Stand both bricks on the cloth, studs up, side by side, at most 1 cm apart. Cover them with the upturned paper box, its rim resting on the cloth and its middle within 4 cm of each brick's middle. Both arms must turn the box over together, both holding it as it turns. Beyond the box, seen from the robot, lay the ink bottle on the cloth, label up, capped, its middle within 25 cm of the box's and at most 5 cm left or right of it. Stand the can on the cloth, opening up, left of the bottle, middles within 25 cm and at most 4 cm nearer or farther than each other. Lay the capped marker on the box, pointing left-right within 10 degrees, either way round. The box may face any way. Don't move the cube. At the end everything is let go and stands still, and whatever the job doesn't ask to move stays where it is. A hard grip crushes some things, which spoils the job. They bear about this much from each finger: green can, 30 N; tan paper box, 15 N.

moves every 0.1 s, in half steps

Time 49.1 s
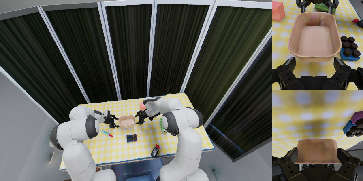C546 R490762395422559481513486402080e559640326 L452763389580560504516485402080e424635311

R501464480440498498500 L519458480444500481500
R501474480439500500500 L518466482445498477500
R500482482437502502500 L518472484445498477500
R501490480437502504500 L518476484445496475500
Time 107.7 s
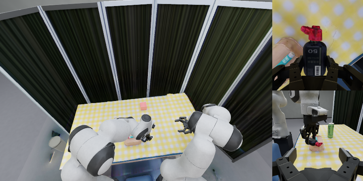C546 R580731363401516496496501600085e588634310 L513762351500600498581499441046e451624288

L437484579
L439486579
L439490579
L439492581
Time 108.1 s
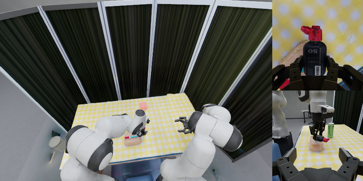C546 R580731363401516496496501600085e588634310 L503760362501600500581499442046e449624289

L441496581
L441500583
L441502585
L441504585
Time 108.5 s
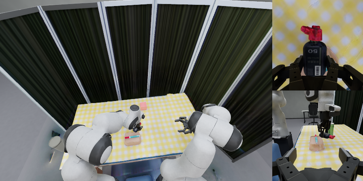C546 R580731363401516496496501600085e588634310 L493759373501600499581498442046e447625293

L441508585
L440510587
L440512587
L448534578501504504490
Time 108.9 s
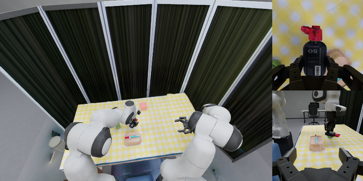C546 R580731363401516496496501600085e588634310 L485761384502600499582498442046e444628299

L455558569501504504490
L465572556501504504490
L478578542
L490574531
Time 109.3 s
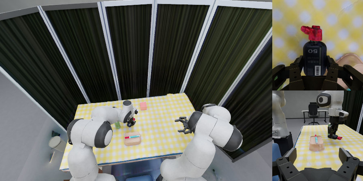C546 R580731363401516496496501600085e588634310 L479770389502600498581497442046e443632308

L497562524504504502490
L501548522506504503490
L501536522505502505490
L501526522505502505490
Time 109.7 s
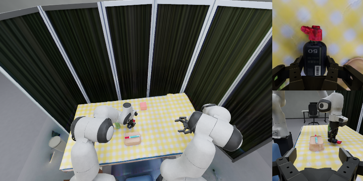C546 R580731363401516496496501600085e588634310 L479778390502600497581496441046e443637313

L501516520505502505490
L501514520507500505490
L501514520507500505490
L500518518507500505490
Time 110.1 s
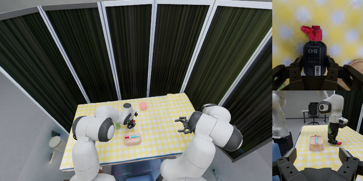C546 R580731363401516496496501600085e588634310 L479780390502600497580496440046e443638315

L500520518507500505490
L502518518507500505490
L502512518505498505490
L502506518505498505490
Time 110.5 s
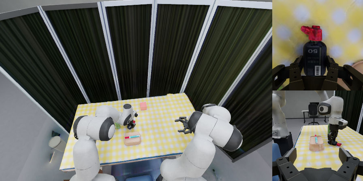C546 R580731363401516496496501600085e588634310 L479783390502600497580496440046e444639316

L502502518505498505490
L502500518507498505490
L500500516507498505490
L502500514506498503490
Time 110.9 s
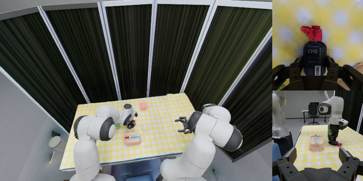C546 R580731363401516496496501600085e588634310 L479783391501600498580498440046e444639317

L503502508
L501502504
hold
hold
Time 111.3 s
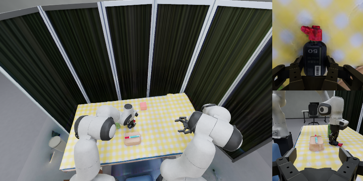C546 R580731363401516496496501600085e588634310 L479783392500600500580499440046e444640317

hold
hold
hold
L498498500500500500521
L498498500500500500521
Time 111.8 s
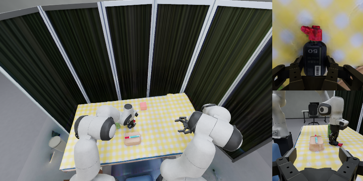C546 R580731363401516496496501600085e588634310 L479783392500600500580499440051e444640317

L498498500500500500521
L498498498500500500511
L500500498
L500500498
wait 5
L500470498
L500440498
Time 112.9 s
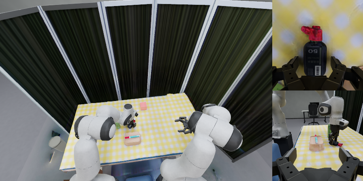C546 R580731363401516496496501600085e588634310 L479783393500600500580500440067e444639316

L498396498
L499358494
L485338476
L471334462
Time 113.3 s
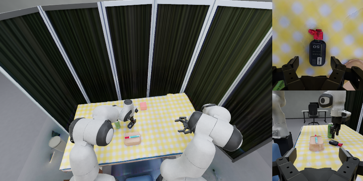C546 R580731363401516496496501600085e588634310 L478765394499600501581502442067e443632307

L451370441496502498518
L435408423496504498518
L429440412495504495517
L449470425495504495500
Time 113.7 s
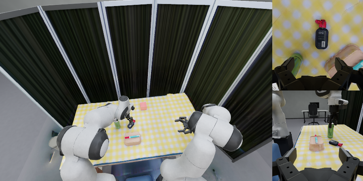C546 R580731363401516496496501600085e588634310 L470751389498600502581502442085e442625293

L449476425495504495500
L449476425495504495500
L442470420497504496500
L452474433497504496500
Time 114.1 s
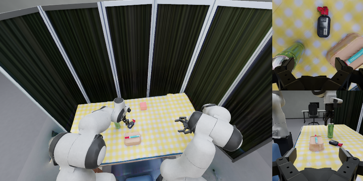C546 R580731363401516496496501600085e588634310 L462748381498600500581502442085e441622284

L446468431
L443466426499504496500
L436464421499504496500
L450472433499504496500
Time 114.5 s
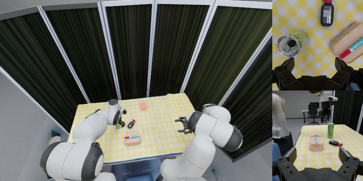C546 R580731363401516496496501600085e588634310 L453744374498600500581502442085e441620275

L448470431499504496500
L447470427497504494500
L440468422497504494500
L454474436499504494500
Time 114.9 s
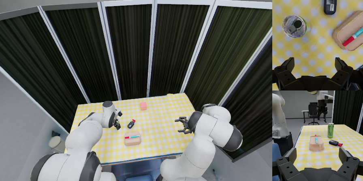C546 R580731363401516496496501600085e588634310 L444741367498600500581502442085e440619265

L452472433499504494500
L456474432499504494500
L456474432499504494500
L460476436499504492500
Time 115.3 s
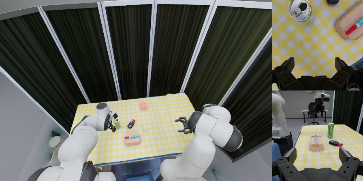C546 R580731363401516496496501600085e588634310 L436738360497600499582502442085e441619256

L472482448501504492500
L480484455501504494500
L487488460501506494500
L489490462499506494500
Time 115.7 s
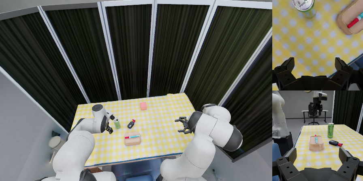C546 R580731363401516496496501600085e588634310 L432736356498600500582502442085e441620250

L489490464499506494500
L488490466499504494500
L488490466499504494500
L488490466499506494500
